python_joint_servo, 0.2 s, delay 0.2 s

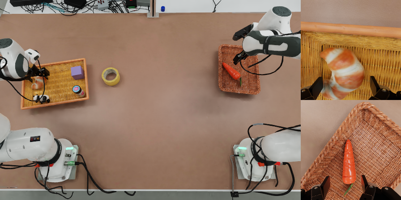R joints 8 1 -3 -138 1 139 -27, 489 -482 153, 1 1 -100, 52 -85 0, 62. L joints 8 15 12 -144 10 159 -4, 429 717 40, -3 11 -99, 26 -96 -12, 87. Camera -71 22 1042, 34 1 -94, 0 -100 -1
right.servo_j([0.139, 0.014, -0.056, -2.402, 0.013, 2.426, -0.473])
right.gripper.move(0.062)
left.servo_j([0.139, 0.254, 0.217, -2.509, 0.172, 2.774, -0.062])
left.gripper.move(0.087)

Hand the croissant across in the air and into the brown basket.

right.servo_j([0.136, -0.002, -0.058, -2.367, 0.002, 2.364, -0.464])
left.servo_j([0.158, 0.296, 0.201, -2.477, 0.136, 2.787, -0.041])
